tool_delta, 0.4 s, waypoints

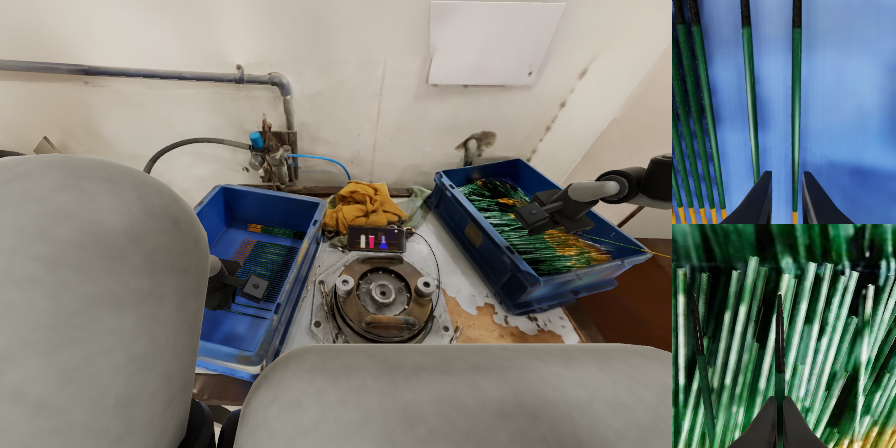R 468 442 403, -7 99 15, -27 -16 95, 3. L -235 517 262, 2 100 0, -21 0 -98, 13. Base. Camera 561, 0 72 70, 100 0 0

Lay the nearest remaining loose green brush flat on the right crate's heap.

R494496504501497500497 L500500505500500500501 B500500500
